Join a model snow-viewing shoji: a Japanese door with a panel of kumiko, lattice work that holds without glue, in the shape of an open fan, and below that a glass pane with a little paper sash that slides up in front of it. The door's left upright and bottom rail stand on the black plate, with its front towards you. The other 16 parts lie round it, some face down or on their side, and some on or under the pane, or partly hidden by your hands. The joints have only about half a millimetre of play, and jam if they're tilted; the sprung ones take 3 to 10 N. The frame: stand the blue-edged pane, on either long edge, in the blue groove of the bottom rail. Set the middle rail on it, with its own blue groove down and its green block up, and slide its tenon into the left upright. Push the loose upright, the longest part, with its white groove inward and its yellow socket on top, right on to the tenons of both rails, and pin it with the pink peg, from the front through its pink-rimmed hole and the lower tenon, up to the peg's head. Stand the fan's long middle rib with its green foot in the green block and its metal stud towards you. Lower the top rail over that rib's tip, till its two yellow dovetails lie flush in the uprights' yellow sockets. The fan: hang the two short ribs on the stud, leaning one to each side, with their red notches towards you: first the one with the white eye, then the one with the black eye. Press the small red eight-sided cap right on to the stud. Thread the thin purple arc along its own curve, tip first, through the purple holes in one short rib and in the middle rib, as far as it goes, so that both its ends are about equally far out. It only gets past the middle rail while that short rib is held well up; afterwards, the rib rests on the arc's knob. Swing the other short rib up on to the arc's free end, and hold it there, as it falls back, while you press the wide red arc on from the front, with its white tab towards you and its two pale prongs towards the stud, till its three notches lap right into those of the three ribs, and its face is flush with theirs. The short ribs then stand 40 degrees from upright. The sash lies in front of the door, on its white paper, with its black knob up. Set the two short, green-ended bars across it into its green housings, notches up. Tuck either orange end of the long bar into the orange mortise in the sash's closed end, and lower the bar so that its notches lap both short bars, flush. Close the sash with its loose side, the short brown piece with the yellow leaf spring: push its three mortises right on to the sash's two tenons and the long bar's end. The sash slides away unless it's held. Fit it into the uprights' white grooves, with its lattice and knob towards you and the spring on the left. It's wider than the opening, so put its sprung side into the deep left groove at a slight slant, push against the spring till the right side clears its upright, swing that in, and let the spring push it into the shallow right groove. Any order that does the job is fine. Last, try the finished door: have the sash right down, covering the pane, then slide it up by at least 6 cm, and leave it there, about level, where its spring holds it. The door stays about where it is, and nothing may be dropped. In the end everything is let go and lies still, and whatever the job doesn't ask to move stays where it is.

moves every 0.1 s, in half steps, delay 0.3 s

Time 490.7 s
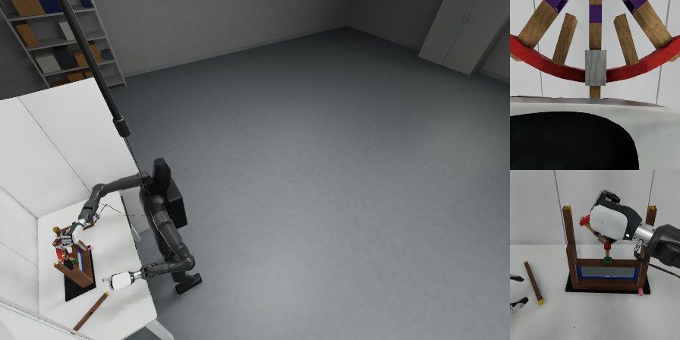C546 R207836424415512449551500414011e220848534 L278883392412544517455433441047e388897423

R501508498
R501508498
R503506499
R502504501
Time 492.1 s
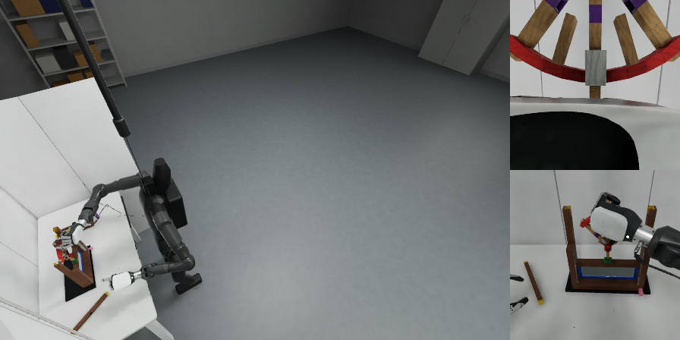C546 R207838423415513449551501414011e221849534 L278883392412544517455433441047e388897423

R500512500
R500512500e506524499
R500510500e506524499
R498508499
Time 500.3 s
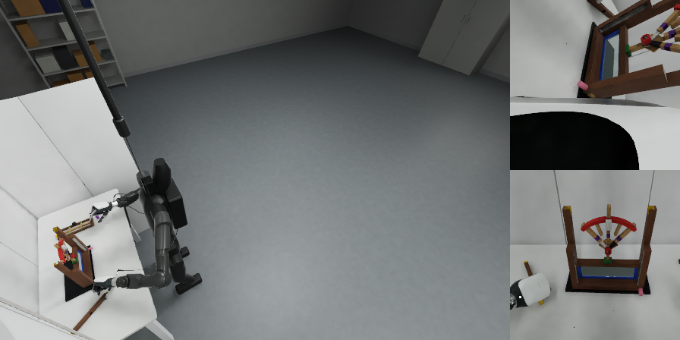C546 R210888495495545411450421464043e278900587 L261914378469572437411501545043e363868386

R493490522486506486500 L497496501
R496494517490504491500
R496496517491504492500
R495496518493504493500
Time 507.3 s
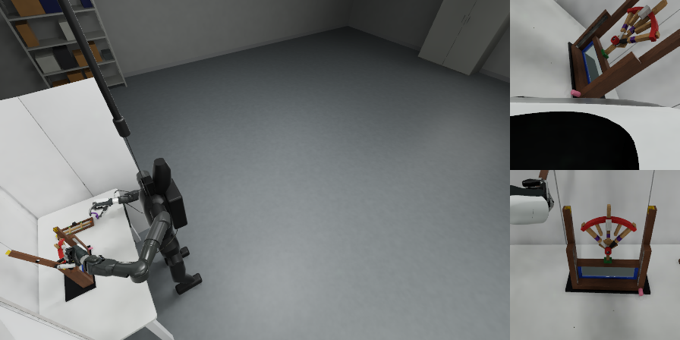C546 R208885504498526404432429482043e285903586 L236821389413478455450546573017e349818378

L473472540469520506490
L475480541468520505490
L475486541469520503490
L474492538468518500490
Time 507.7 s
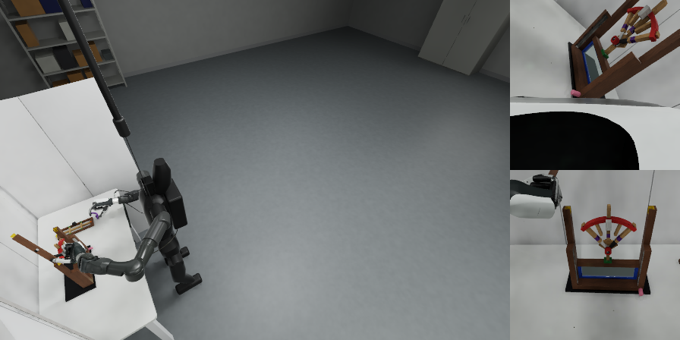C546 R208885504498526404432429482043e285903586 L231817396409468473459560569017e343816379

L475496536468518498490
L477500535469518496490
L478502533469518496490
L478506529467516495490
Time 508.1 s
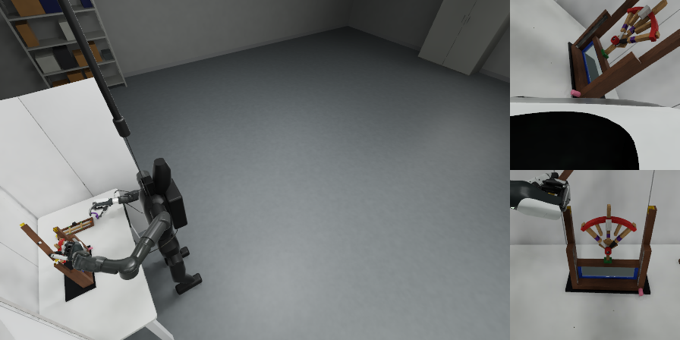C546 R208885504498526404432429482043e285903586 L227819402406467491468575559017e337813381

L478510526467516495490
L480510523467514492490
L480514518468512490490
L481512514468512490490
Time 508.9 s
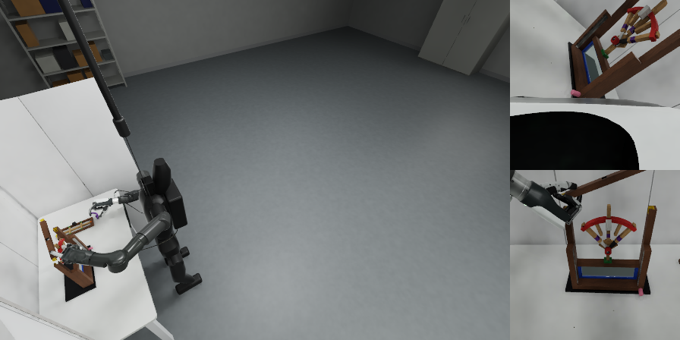C546 R208885504498526404432429482043e285903586 L220830407403486519491596525017e324806387

L491498503481504497490
L493500503487504498490e490466522
L496502502488504497490e492462523
L494494498485502497490
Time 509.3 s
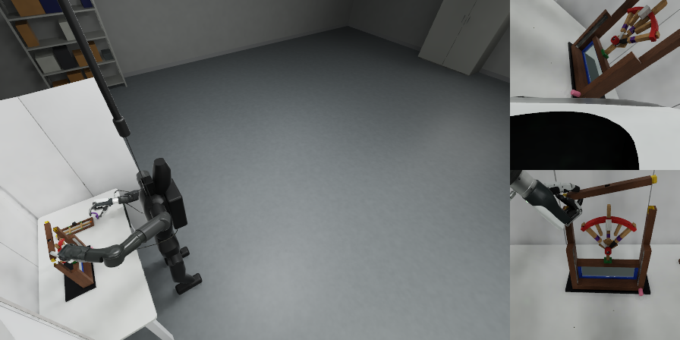C546 R208885504498526404432429482043e285903586 L219831406403492523495599513017e320800391

L492488502485504497490
L493496503485504497490
L496498502491502499490e494480516
L499496504e498482511
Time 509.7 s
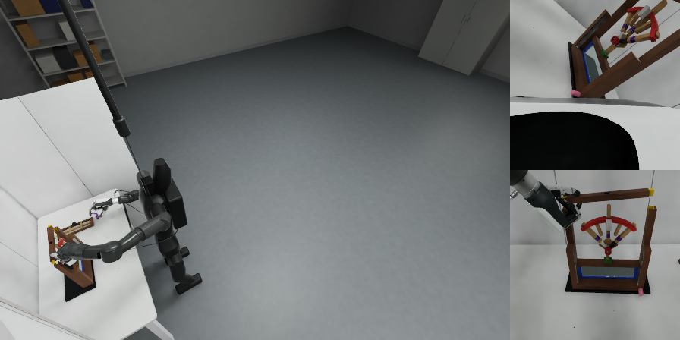C546 R208885504498526404432429482043e285903586 L218833406403498524499600505017e318796395

L499488504
L497484508
L498488506
L499490504
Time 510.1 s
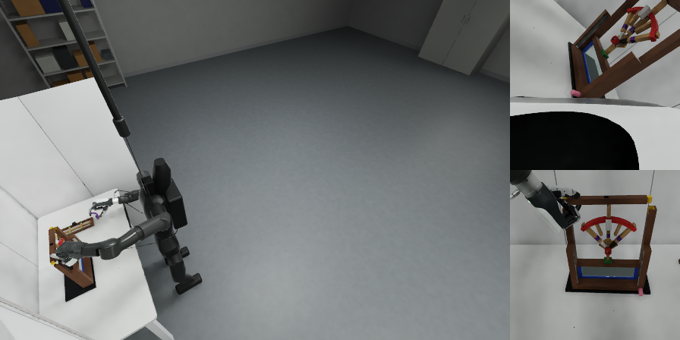C546 R208885504498526404432429482043e285903586 L218835405403502524502600500017e316794397

L501492503
L500494500
hold
hold
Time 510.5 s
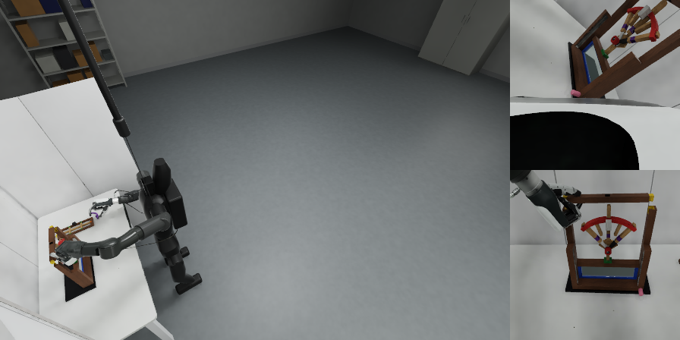C546 R208885504498526404432429482043e285903586 L218834405403501524501600500017e316794397

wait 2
L502506504497500501490
L503510507496500499490
L504514508494500498490
L503510499
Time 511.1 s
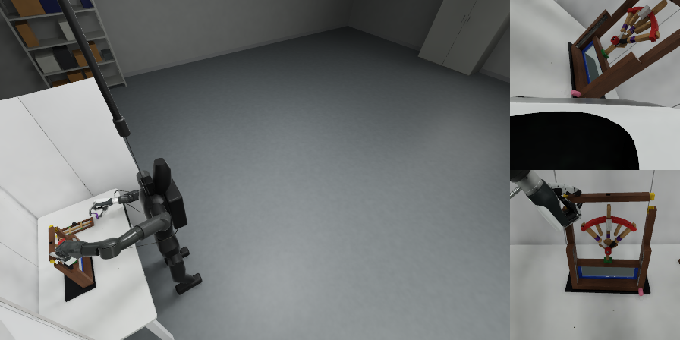C546 R208885504498526404432429482043e285903586 L217833406403500525500600501017e317793397

L502506497e500488507
L501502496e500488507
hold
hold
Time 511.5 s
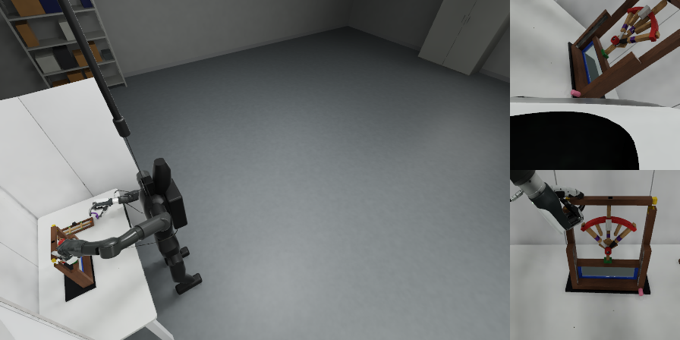C546 R208885504498526404432429482043e285903586 L218835407403501525501600499017e317793397

hold
hold
hold
L502502501498502499490
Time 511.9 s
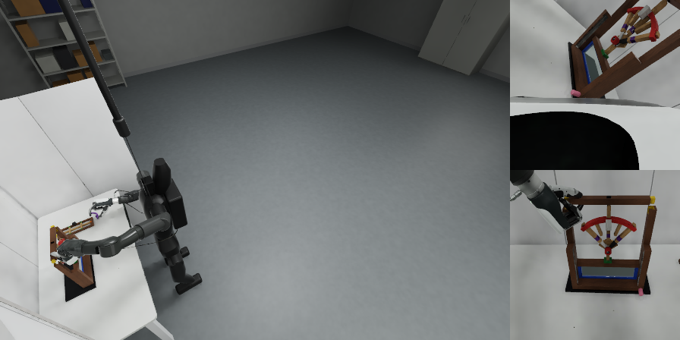C546 R208885504498526404432429482043e285903586 L218835406403502525501600498017e317792398

L502500504
L499506504
L499512502
L500516500
L501514498e496492507
L501510498e497492508
L500504500
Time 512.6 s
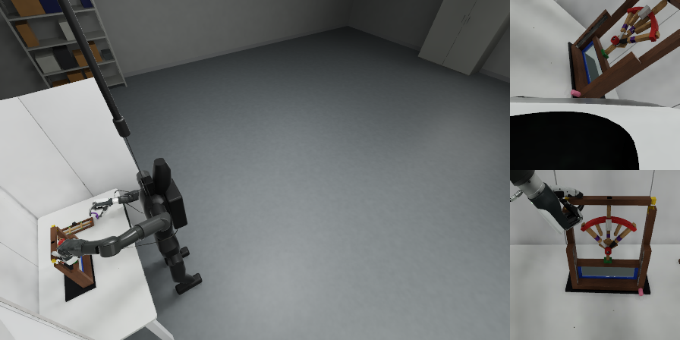C546 R208885504498526404432429482044e285903586 L218835407403501526500600497017e317791398

L498496506
L499498504
hold
hold
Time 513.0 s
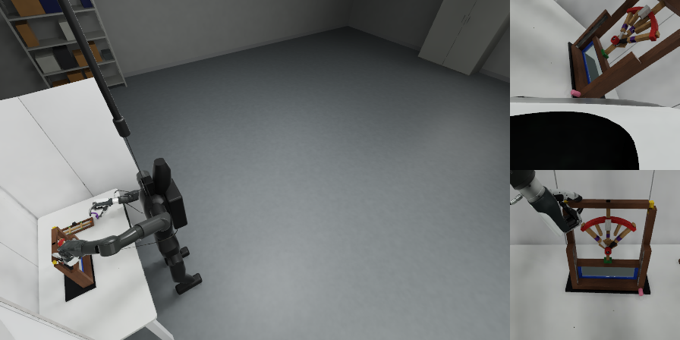C546 R208885504498526404432429482044e285903586 L218837406403502525502600497017e317791399

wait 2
L498498496498500499490
L497496491
L497502493
L499512497498498499490
L499514502
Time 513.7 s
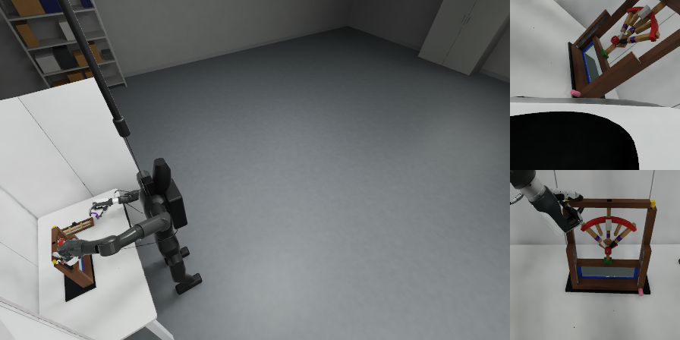C546 R208885504498526404432429482044e285903586 L218836407403502526501600497017e316791399

L497510505
L497510501
L499514494502498501490
L500516493503498502490
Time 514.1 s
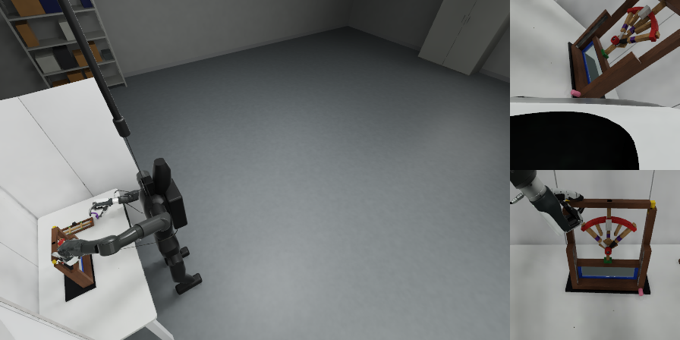C546 R208885504498526404432429482044e285903586 L218837407403503526502600496017e316791399

L501518491503498502490
L504518493
L507516490
L506518492
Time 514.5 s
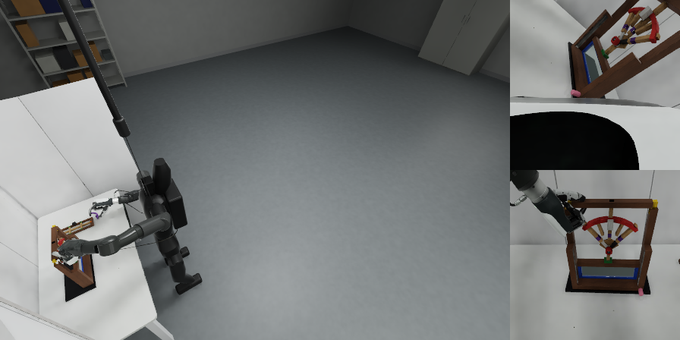C546 R208885504498526404432429482044e285903586 L217838408404500526499600498017e315791399

L506524492
L503524492
L503522492
L504520491
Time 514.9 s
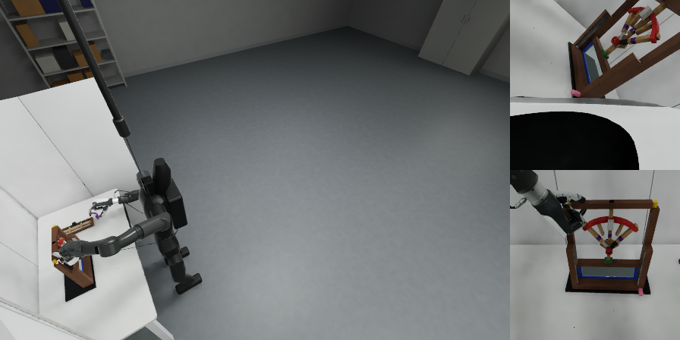C546 R208885504498526404432429482044e285903586 L217838408404499527498600499017e316792398

L504520491
L504520491
L504518491
L504516493
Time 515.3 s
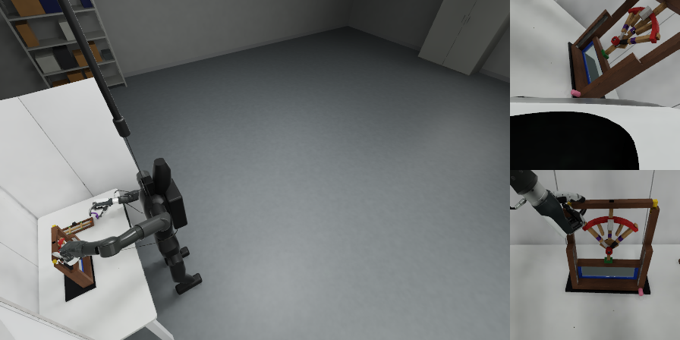C546 R208885504498526404432429482044e285903586 L217838408404498526497600499017e316792398

L504516493
L504516493
L504516493
L504516493
L504516493
L504516493
L504516493
L504516493
L504516493
L504504493
L503494495496498495490
L502484497494498494490
L500474500
L498474503
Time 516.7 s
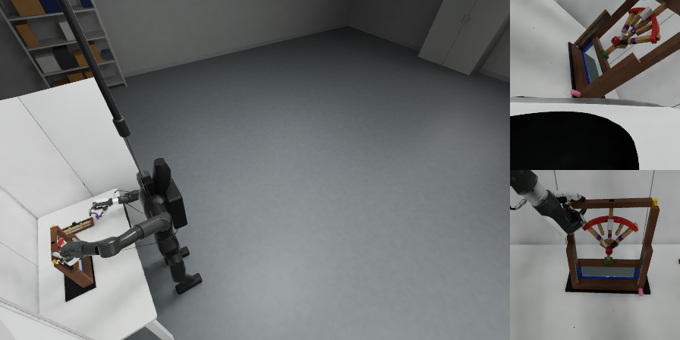C546 R208885504498526404432429482044e285903586 L217838408403499526498600499017e316792398

L498480503
L497482505
L497482505
L497484505
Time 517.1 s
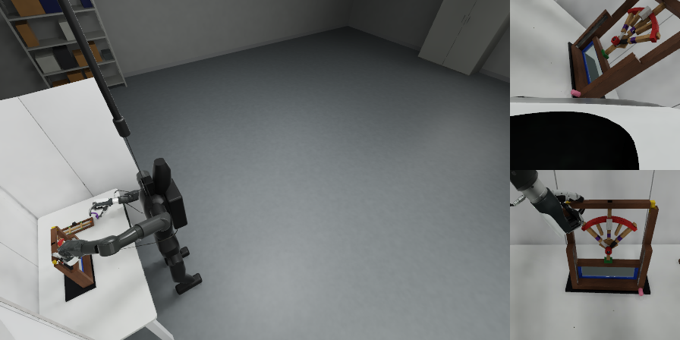C546 R208885504498526404432429482044e285903586 L217838407403502525502600497017e316791399

L497482505
L498486503
L498490503
L499494502
hold
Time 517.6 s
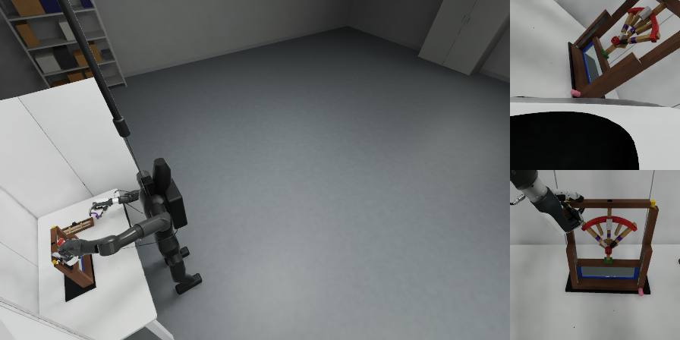C546 R208885504498526404432429482044e285903586 L217837407403502525501600496017e316791399

hold
hold
hold
L502500501498502499490
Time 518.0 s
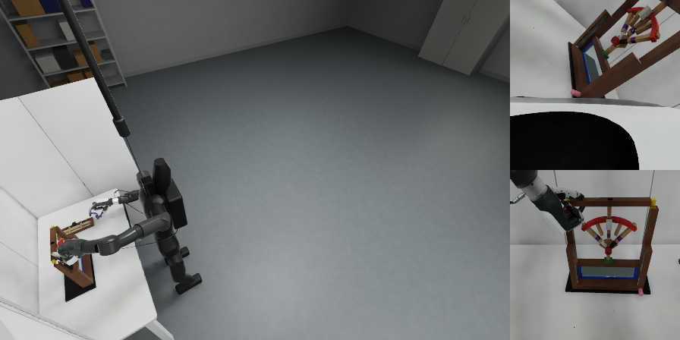C546 R208885504498526404432429482044e285903586 L217836407403502525501600497017e316790399

L504498501498502496490
L503502499
L500504500497500498490
L501506503
L501504503
hold
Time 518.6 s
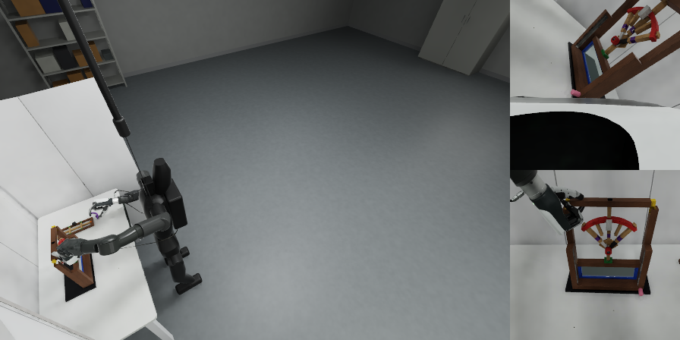C546 R208885504498526404432429482044e285903586 L218836407403504526503600496017e315790400

L501504496
L501504496
hold
hold
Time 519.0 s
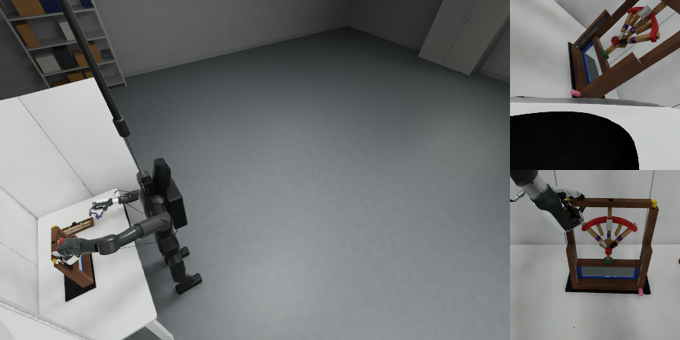C546 R208885504498526404432429482044e285903586 L218836408403504526503600495017e315790400

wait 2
L498500499
L497500501
L499506502499500502490
L498510499497500501490
L502508497
L503502492
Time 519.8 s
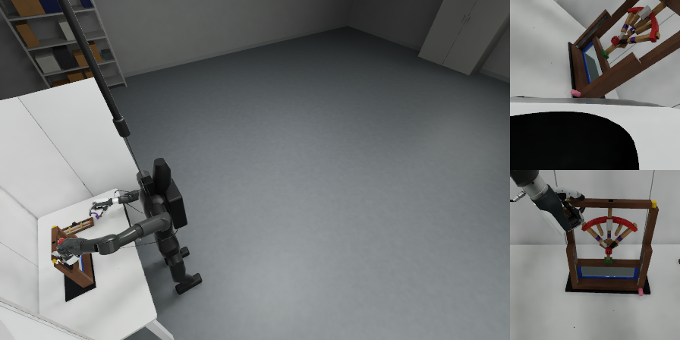C546 R208885504498526404432429482044e285903586 L217837408403504526503600494017e315790400

L502500494
L502500497
hold
hold
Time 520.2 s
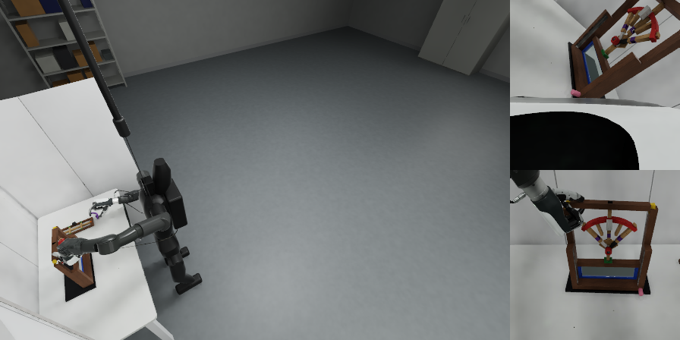C546 R208885504498526404432429482044e285903586 L218838407403505526503600493017e315790400

hold
L502500497
L502502497
L502504497503502502490
L501504498
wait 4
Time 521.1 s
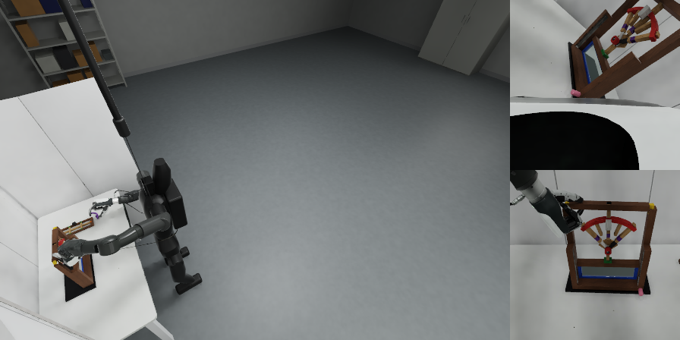C546 R208885504498526404432429482044e285903586 L218839406404504526503600494017e316791399

L501502503
L501504503502500501490
L499506502
L500508500504498501490
L500508500
L501510498503500502490
L500506500
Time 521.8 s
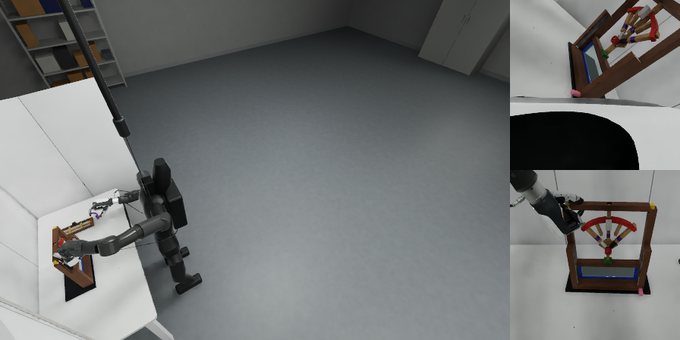C546 R208885504498526404432429482044e285903586 L218839407404503527502600495017e316791399

L501506498
L501506498
L501506498
L501506498
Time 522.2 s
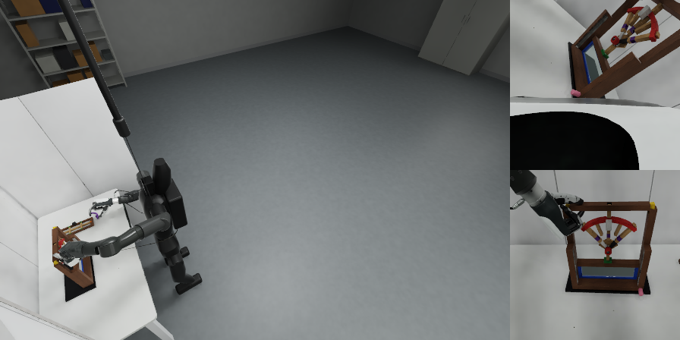C546 R208885504498526404432429482044e285903586 L218839407404501527500600497017e316792398

L501506498
L500506500
L500506500
L500504500
hold
L499500497497498498490
L501500496
L499500497
L499506497
L501508498
L501512498
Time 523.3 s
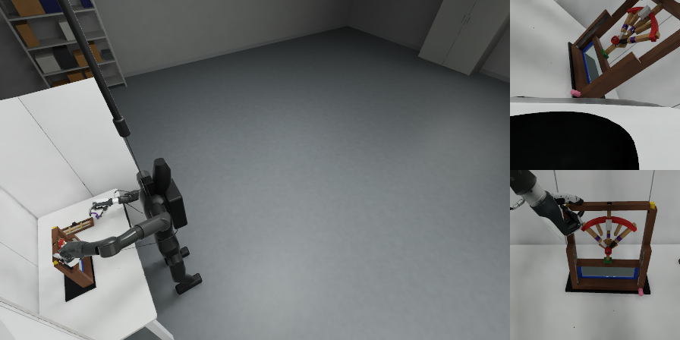C546 R208885504498526404432429482044e285903586 L218840407404501526500600497016e316792398

L502512497
L502512497
L502512497
L502512497
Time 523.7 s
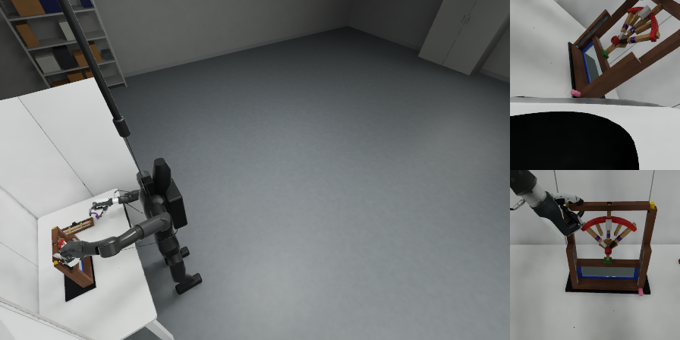C546 R208885504498526404432429482044e285903586 L218840407404500526499600496016e316792398

L502512497
L501512498
L501512498
L501512498
L502512497
L502512497
L502512497
L501512498
L501512498
L502506497
L502502497498500496490
L499498497
L499494497496500495490
L501500498
L500504500
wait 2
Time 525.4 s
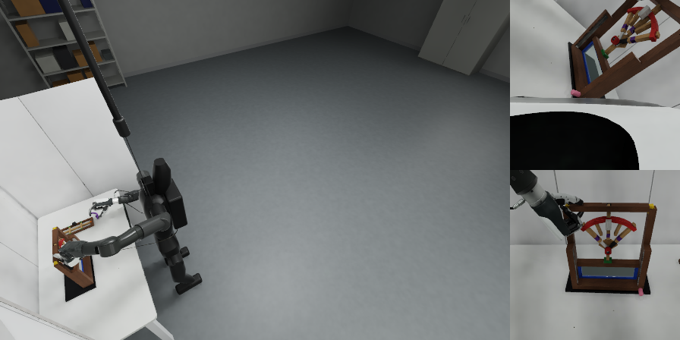C546 R208885504498526404432429482044e285903586 L218841407404503526502600495016e316792398

L499496502
L500496500
L500496500
L499496502
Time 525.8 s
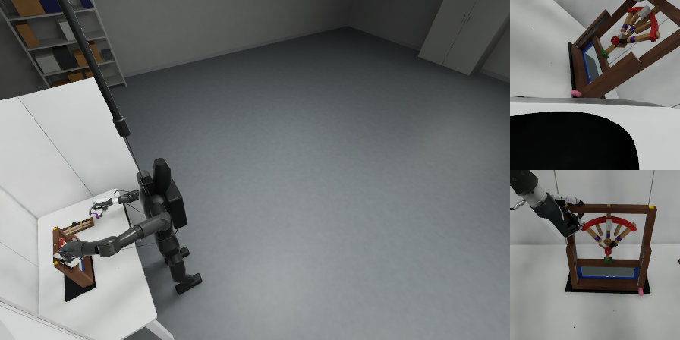C546 R208885504498526404432429482044e285903586 L218841407404503526502600495016e316792398

L499496502
hold
L499504502
L501510503
L502514501
L502514501
L502508501
L501502498
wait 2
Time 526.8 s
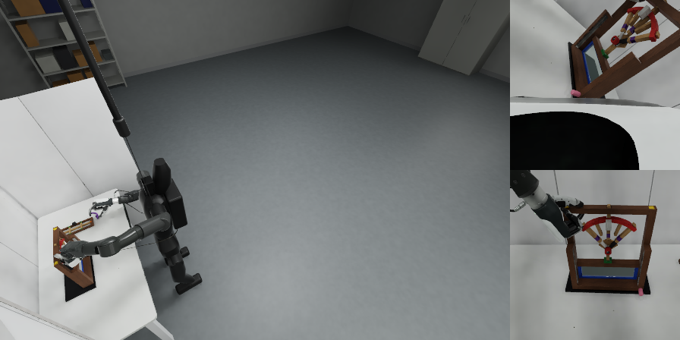C546 R208885504498526404432429482044e285903586 L218842407403503526502600494016e316792398

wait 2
L500508500502500501490
L501514503
L502514501503500502490
L502512501
L502512501
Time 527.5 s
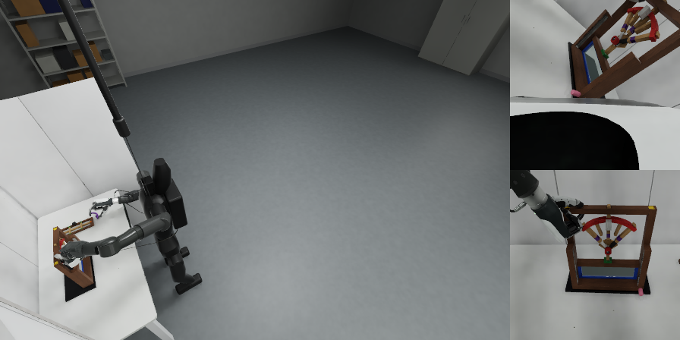C546 R208885504498526404432429482044e285903586 L218842407404503526501600495017e316793398

L502510501
L502510501
L502510501
L502510501
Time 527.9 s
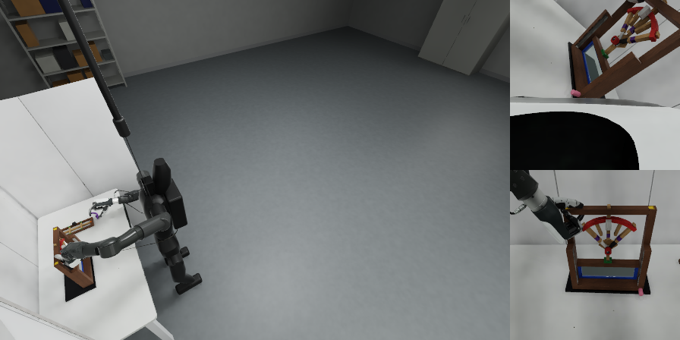C546 R208885504498526404432429482045e285903586 L218843407404501526500600496017e316793397

L502508501
L502508501
L502508501
L502508501
L502508501
L502508501
L502508501
L502508501
L502508501
L502508501499500497514
L502508501499500497505
L501506503
L501506503
